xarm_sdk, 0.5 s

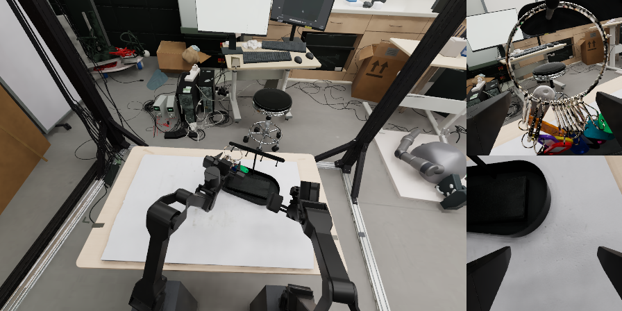R 305 -224 118, 56 11 -82, -23 -93 -28, 85. L 526 -1 131, 93 -35 -3, -35 -91 -22, 85. Camera -66 -14 833, 66 0 -75, 4 -100 3
right.set_servo_cartesian([305.3, -224.4, 117.8, -161.3, -29.7, -23.3])
right.set_gripper_position(835)
left.set_servo_cartesian([526.0, -1.1, 131.3, -98.7, -77.4, -102.3])
left.set_gripper_position(844)

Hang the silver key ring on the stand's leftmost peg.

right.set_servo_cartesian([305.4, -224.3, 117.6, -161.3, -29.7, -23.3])
right.set_gripper_position(847)
left.set_servo_cartesian([488.8, 12.5, 135.2, -107.3, -76.6, -93.9])
left.set_gripper_position(847)
